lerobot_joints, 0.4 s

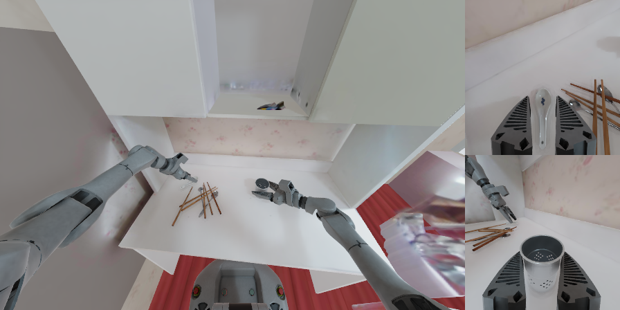R joints -60 -25 -3 -86 10 -1 44, 547 -129 56, 63 68 -37, 74 -68 1, 101. L joints 17 46 35 -73 -15 45 -47, 634 300 40, 37 -33 -87, -67 -75 0, 68. Base. Camera 55 23 699, 78 1 -63, 0 -100 -1
{"right_j1.pos": -59.6, "right_j2.pos": -25.5, "right_j3.pos": -2.8, "right_j4.pos": -86.0, "right_j5.pos": 9.6, "right_j6.pos": -0.6, "right_j7.pos": 44.5, "right_grip.pos": 84, "left_j1.pos": 16.5, "left_j2.pos": 46.2, "left_j3.pos": 35.2, "left_j4.pos": -73.3, "left_j5.pos": -14.7, "left_j6.pos": 44.7, "left_j7.pos": -47.3, "left_grip.pos": 57, "forward.pos": 0.0, "left.pos": 0.0, "turn_left.pos": 0.0}

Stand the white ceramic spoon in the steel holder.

{"right_j1.pos": -59.6, "right_j2.pos": -25.5, "right_j3.pos": -2.8, "right_j4.pos": -86.0, "right_j5.pos": 9.6, "right_j6.pos": -0.6, "right_j7.pos": 44.5, "right_grip.pos": 80, "left_j1.pos": 15.9, "left_j2.pos": 44.9, "left_j3.pos": 35.9, "left_j4.pos": -71.2, "left_j5.pos": -14.2, "left_j6.pos": 43.6, "left_j7.pos": -47.0, "left_grip.pos": 57, "forward.pos": 0.0, "left.pos": 0.0, "turn_left.pos": 0.0}
